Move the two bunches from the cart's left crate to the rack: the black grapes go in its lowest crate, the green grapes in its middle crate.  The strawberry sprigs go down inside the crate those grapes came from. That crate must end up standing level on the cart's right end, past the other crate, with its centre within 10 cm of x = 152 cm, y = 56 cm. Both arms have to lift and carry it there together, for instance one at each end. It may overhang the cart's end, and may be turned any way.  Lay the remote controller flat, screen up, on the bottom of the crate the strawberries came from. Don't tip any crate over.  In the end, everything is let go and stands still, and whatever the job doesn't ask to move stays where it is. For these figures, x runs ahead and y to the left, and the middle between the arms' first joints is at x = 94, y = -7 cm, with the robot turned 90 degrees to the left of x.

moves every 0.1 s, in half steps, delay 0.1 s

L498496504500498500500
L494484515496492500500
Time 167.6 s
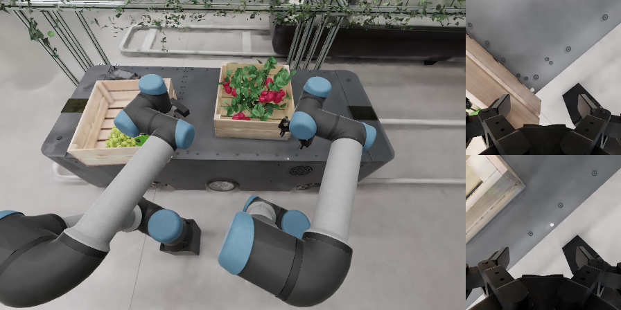C558 R567674373499600500572501431085 L441675373500600500575500434085

L487468534491484500500
L476448555485474499500
L462432577480464499500
L446422600474454498500
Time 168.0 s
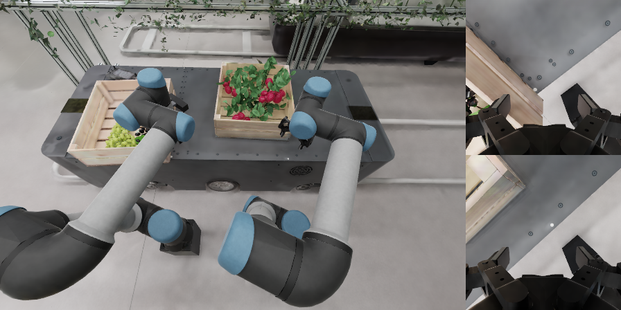C558 R567674373499600500572501431085 L439670378500600497580498440085

L428418618471446496500
L409420633467440494500
L389428641465436493500
L370442642463434492500
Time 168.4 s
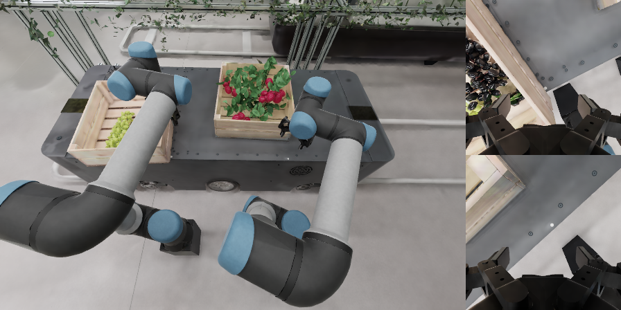C558 R567674373499600500572501431085 L431660393504599485591490460085

L358458636464434491500
L348474624467436490500
L347488608469440491500
L358498588473448491500
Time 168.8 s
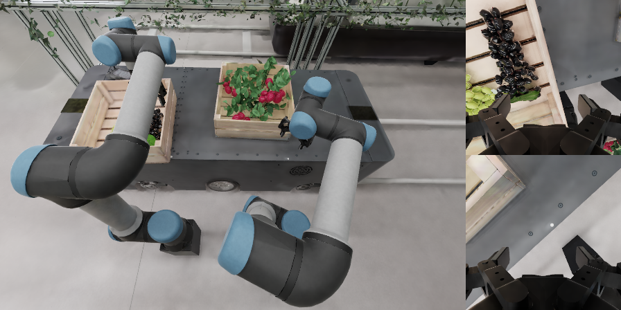C558 R567674373499600500572501431085 L414654409513596473598483487085

L375504568478456491500
L404508547483468494500
L436508528488478496500
L463506515492488498500
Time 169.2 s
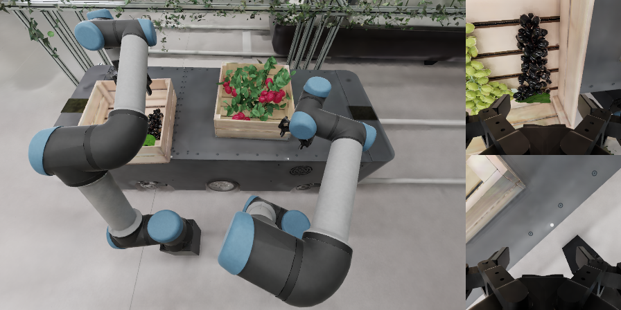C558 R567674373499600500572501431085 L400654417521593469598480505085

L481504506496494498500
L490504502
L496504500
L498504499
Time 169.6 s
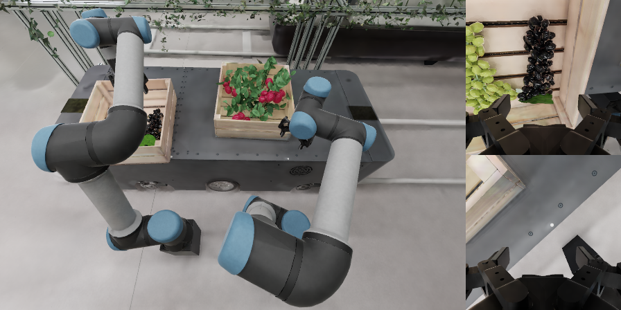C558 R567674373499600500572501431085 L398655418522592468597479508085

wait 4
L503514499
L509548496498500504500
L519592490499500506500
L530636477499500511500
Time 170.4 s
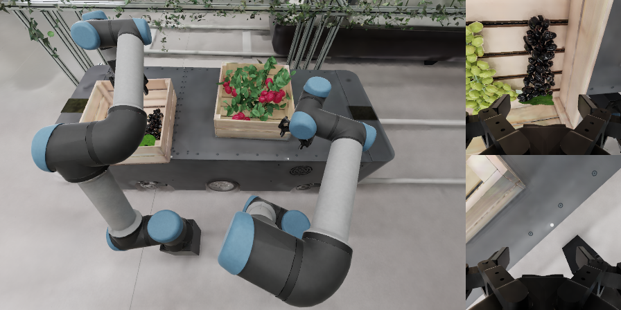C558 R567674373499600500572501431085 L398658418522592467597479509085

L536664465500502513500
L537668454500502513500
L532640456501502512500
L523596465501502507500
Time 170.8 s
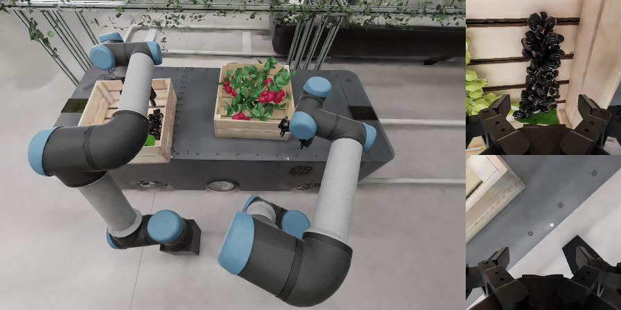C558 R567674373499600500572501431085 L402678414518592466598484508085

L515556476
L509528487
L505510494
L504502497
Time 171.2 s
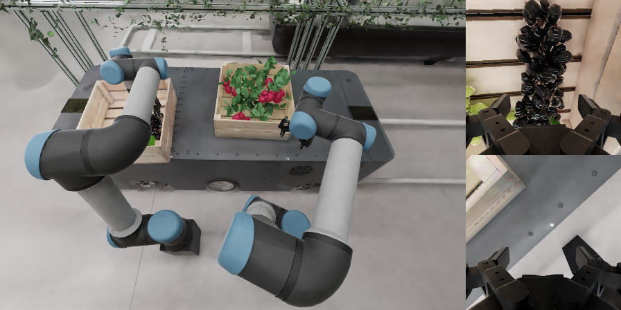C558 R567674373499600500572501431085 L404685411516593466599486508085

hold
hold
hold
hold
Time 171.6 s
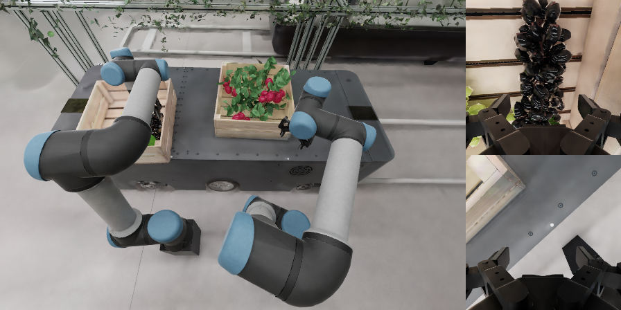C558 R567674373499600500572501431085 L404685411516593467599486508085

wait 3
L500510500499500497500
L502524496501502494500
L503536495500504491500
L504546493501504489500
L505548491499504488500
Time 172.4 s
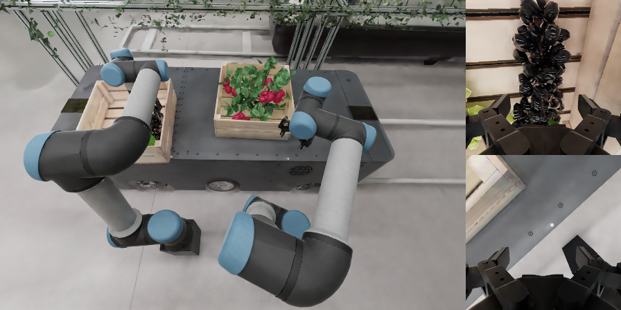C558 R567674373499600500572501431085 L405687411517593467598484506085

L505552491500504491500
L503554490499502493500
L503556490
L504556488
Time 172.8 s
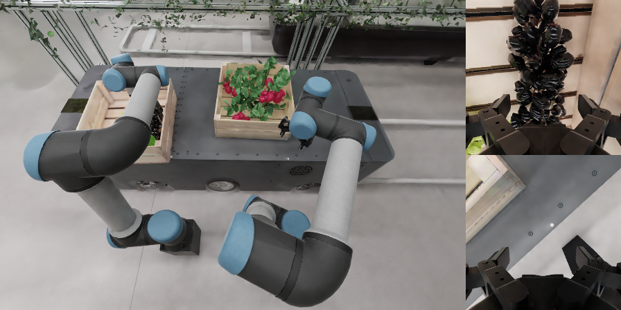C558 R567674373499600500572501431085 L405692410520592467598480505085

L504556488
L503546490
L502534492499500497460
L503524495498500499460
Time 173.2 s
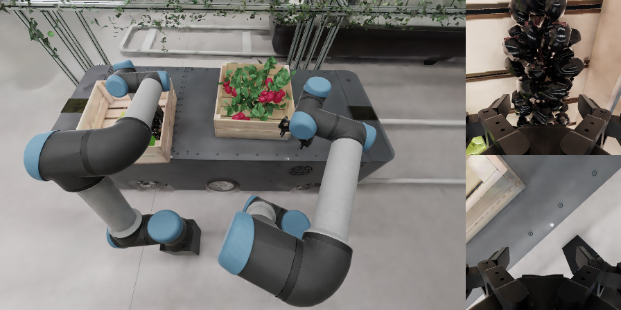C558 R567674373499600500572501431085 L406697409521592467598480505085

L502516496498500499460
L501512498
L501510498498500499460
L501510498498500499460
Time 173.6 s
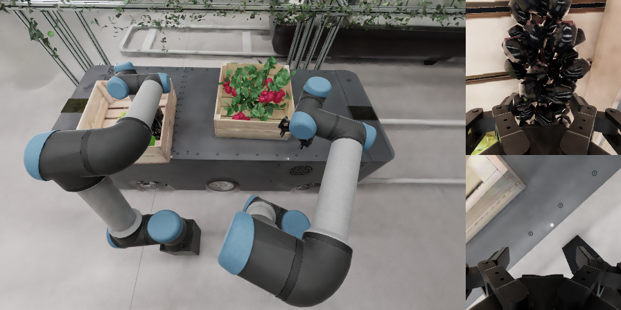C558 R567674373499600500572501431085 L406698409521592467598479505061

L499508497498500499460
L499508497498500499460
L499508497498500499460
L499508497
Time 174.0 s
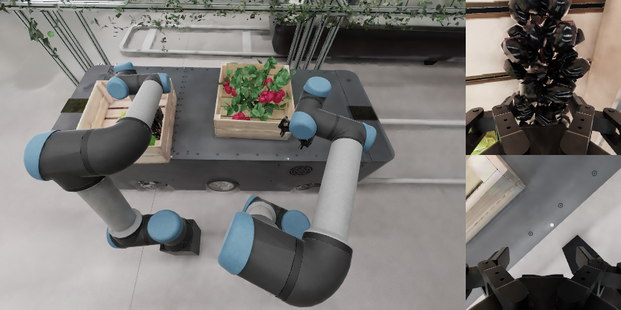C558 R567674373499600500572501431085 L406698409521592467598479505061

L499508497
L499508497
L499508497
L499496497
L499484497
L499472497
L499462497
L498454499
L497448501
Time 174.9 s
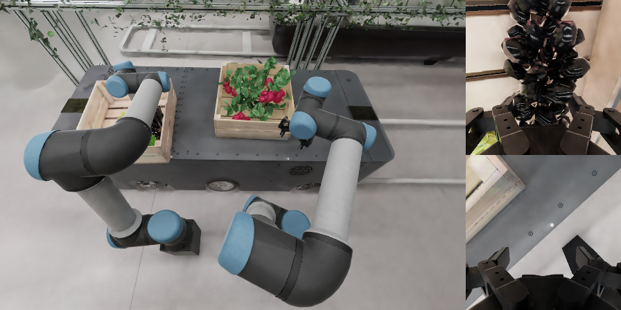C558 R567674373499600500572501431085 L406696408522592466598479505061

L497444501
L497454501
L497452501
L499452502
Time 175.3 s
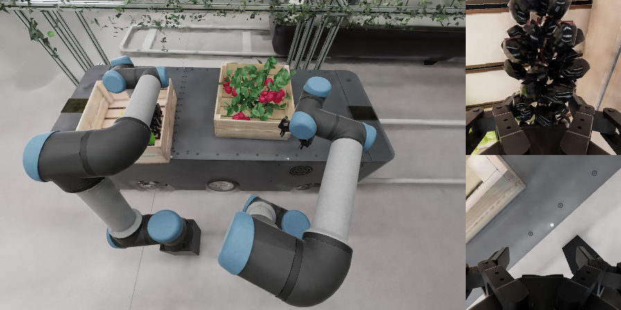C558 R567674373499600500572501431085 L406691408522591466598479505061

L499448502
L499444502
L497442501
L497442501
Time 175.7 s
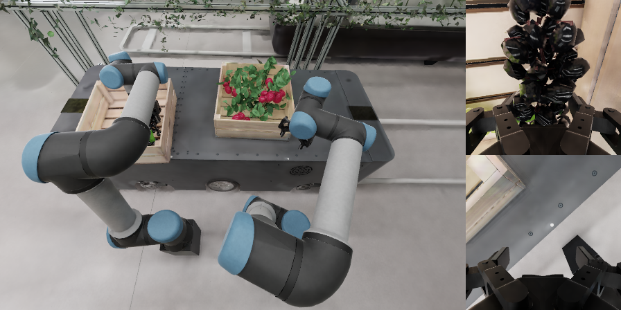C558 R567674373499600500572501431085 L406686408522591466598479505061

L498440499
L498452499
L498452499
L497450501
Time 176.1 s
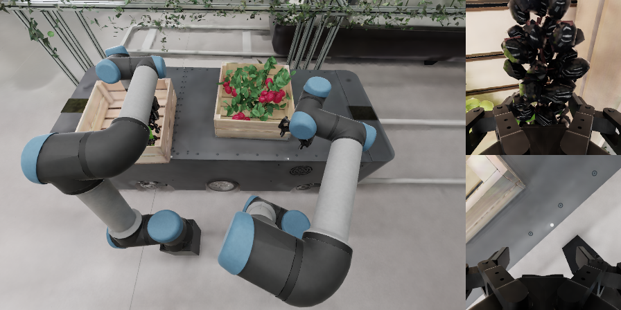C558 R567674373499600500572501431085 L406680408522591466598479505061

L499448502
L499444502
L498442499
L498442499
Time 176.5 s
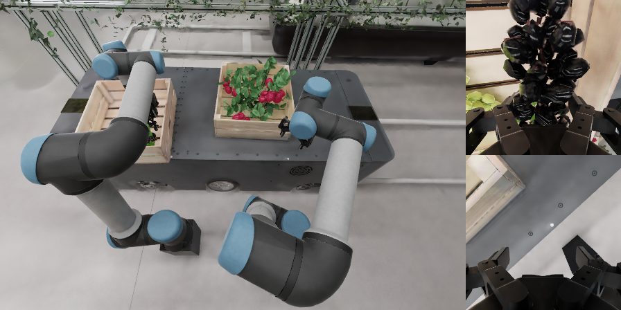C558 R567674373499600500572501431085 L406675408522591466598479505061

L498440499
L498452499
L498452499
L498450499
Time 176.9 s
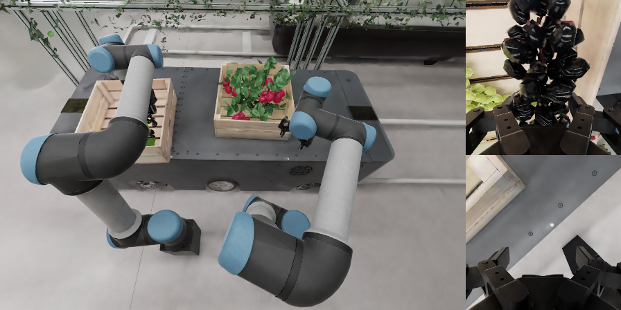C558 R567674373499600500572501431085 L406670408522591466598479505061

L498448499
L498444499
L498442499
L498442499
